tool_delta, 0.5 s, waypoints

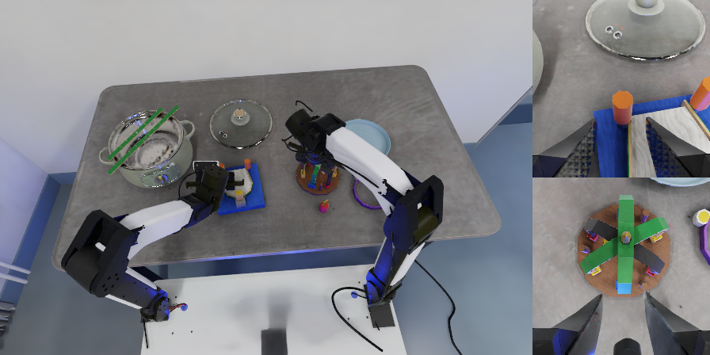R 131 737 472, 16 94 30, 88 1 -48, 31. L -165 799 479, -1 57 82, 100 0 1, 38. Camera 891, -2 87 50, 100 2 0

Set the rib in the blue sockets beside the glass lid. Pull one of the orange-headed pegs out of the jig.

R501502530499500500499 L501502530500500500499
